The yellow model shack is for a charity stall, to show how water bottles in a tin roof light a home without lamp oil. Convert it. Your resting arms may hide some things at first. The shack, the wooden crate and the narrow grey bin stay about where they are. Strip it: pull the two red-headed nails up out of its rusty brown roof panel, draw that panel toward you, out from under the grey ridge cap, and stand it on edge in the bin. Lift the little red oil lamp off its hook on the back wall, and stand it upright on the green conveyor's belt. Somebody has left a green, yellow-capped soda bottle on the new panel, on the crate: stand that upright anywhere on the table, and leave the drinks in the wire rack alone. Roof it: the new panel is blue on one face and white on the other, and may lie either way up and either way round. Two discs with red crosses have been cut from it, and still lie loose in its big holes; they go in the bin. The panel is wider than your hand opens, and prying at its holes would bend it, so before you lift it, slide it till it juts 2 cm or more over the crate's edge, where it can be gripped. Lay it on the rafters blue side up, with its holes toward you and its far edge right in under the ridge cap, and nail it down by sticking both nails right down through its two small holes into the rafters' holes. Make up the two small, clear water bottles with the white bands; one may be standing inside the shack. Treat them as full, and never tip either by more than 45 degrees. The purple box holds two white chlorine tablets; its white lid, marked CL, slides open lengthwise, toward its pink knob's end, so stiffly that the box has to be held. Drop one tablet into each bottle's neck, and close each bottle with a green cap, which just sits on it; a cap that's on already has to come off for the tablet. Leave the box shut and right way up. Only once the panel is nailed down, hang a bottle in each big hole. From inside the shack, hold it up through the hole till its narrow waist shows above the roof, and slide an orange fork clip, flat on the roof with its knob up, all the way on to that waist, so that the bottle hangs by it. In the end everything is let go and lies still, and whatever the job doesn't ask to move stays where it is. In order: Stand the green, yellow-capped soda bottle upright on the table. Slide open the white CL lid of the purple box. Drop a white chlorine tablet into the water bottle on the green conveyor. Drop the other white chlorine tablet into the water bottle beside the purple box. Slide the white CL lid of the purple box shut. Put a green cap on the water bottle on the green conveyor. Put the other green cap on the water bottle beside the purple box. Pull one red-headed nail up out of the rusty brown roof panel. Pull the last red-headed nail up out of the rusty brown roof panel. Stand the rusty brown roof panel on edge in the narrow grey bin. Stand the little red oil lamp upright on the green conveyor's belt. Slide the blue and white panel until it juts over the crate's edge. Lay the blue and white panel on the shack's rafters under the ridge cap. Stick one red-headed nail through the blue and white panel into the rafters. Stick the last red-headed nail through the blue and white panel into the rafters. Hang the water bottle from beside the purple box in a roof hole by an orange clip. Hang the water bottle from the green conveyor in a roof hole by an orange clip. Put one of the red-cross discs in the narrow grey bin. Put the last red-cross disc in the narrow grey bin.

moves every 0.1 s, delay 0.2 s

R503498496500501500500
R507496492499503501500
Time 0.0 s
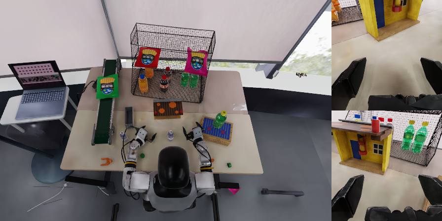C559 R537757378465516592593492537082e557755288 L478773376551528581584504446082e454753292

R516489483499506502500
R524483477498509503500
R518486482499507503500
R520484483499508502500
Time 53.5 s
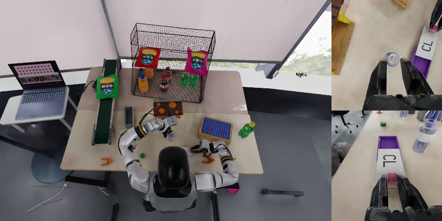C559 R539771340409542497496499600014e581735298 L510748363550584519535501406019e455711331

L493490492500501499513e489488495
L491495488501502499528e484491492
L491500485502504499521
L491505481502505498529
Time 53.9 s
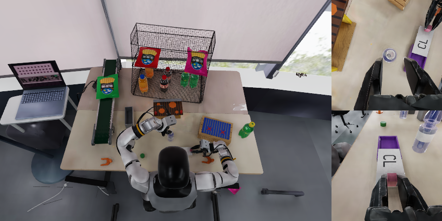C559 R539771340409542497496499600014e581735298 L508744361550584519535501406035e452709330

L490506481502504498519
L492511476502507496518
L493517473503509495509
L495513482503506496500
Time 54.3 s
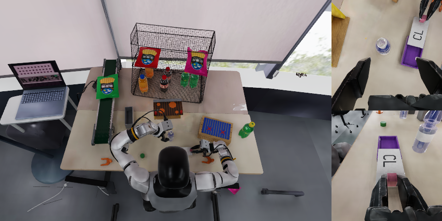C559 R539771340409542497496499600014e581735298 L504747354552584518530502405070e445710325

L502515485504508495500
L503520485503508495500
L501526484502508495500
L504523488502508495500
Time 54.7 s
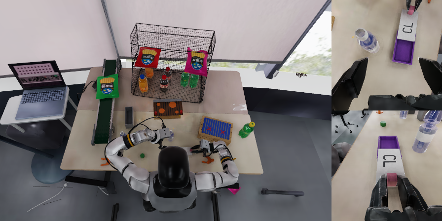C559 R539771340409542497496499600014e581735298 L503753346558580514522501402077e440714320

L505519493502507496500
L505517495501505497500
L504514496501504497500
L503512497500503498500
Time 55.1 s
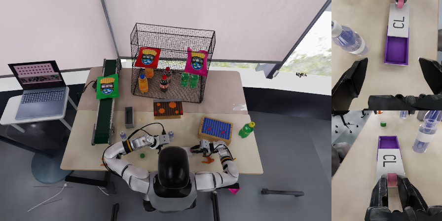C559 R539771340409542497496499600014e581735298 L504761341564577509513501401077e437719316

L502510498
L502509499500502499500
L502509498
L502509498500502498500
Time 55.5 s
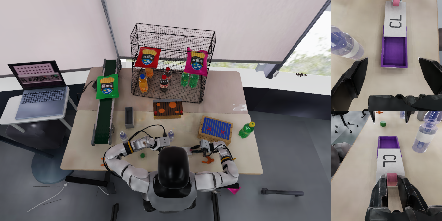C559 R539771340409542497496499600014e581735298 L506765340566575507509501400077e438721315

L502509498
L501507499
L500504500
L499502500
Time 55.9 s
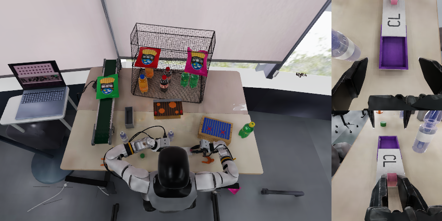C559 R539771340409542497496499600014e581735298 L507767340567574506508501400077e438723315

L499502500
L499502499
L499502499
hold
hold
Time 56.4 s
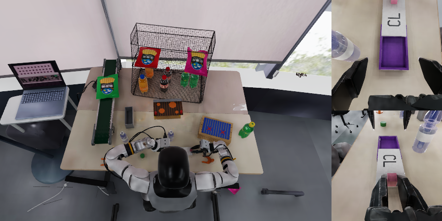C559 R539771340409542497496499600014e581735298 L507768340567574506507501400077e438724315

hold
L501503500
L502505500
L504511500
L506514500
L505513501500501500500
L504511501
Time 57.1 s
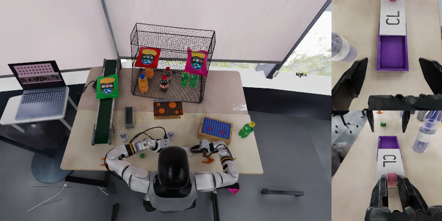C559 R539771340409542497496499600014e581735298 L508770339567574505507500400077e439725315

L503510501
L504509499
L504508500
L503506500
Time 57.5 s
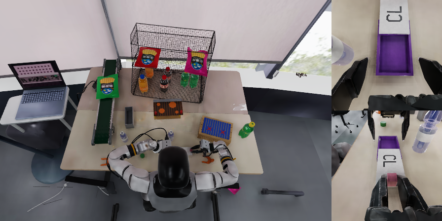C559 R539771340409542497496499600014e581735298 L509774339567574504506500400077e440728315

L503506500
L503507500
L503505500
L501502500
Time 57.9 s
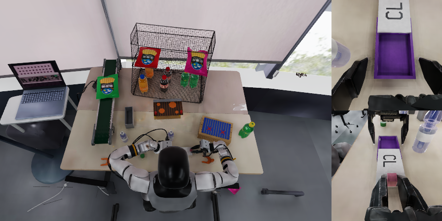C559 R539771340409542497496499600014e581735298 L510777339567574504506500400077e441729316

hold
hold
L501500499500500500460
L501500499500500500460
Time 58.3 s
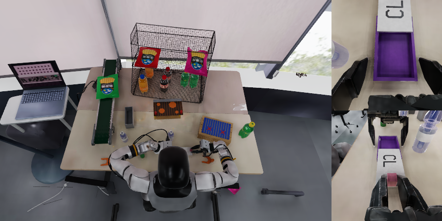C559 R539771340409542497496499600014e581735298 L510778339567574504506500400077e442730316

L501500499500500500460
L501500499500500500460
L501500499500500500460
L501500500500500500460
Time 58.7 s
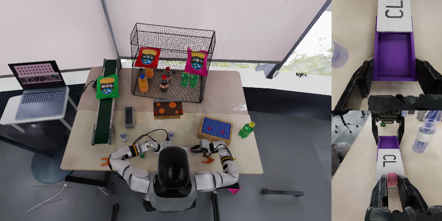C559 R539771340409542497496499600014e581735298 L510778339567574504506500400056e442730316

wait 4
R498500500
R495500500
R488499500
R483500499
R478500499
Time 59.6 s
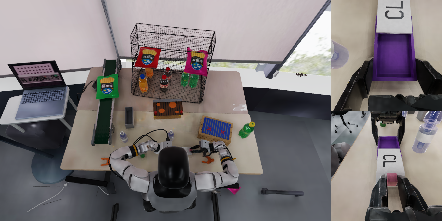C559 R538771340409542497496498600014e581735298 L510778339567574504506500400056e442730316

R476500499
R475500499
R477500499
R481500500
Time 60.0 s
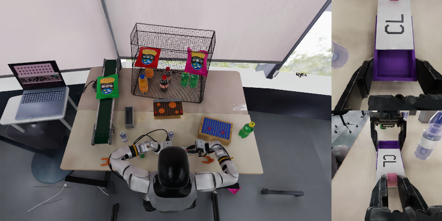C559 R531770340409542497496498600014e581736298 L510778339567574504506500400056e442730316

R484501500
R487501500
R488501500
R489501500
